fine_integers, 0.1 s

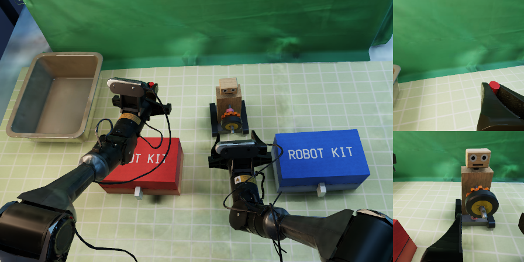R 388 -10 121, 96 11 -27, 10 -99 -2, 80. L 501 202 176, 94 -18 -30, -19 -98 0, 12. Camera -2 5 851, 49 10 -87, 5 -100 -8
38775,-1029,12057,-24365,-1043,-18462,8004,50149,20202,17594,24351,-2405,17857,1151

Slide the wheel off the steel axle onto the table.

38791,-468,11588,-24319,-1003,-18716,7910,50147,20202,17606,24348,-2405,17860,0
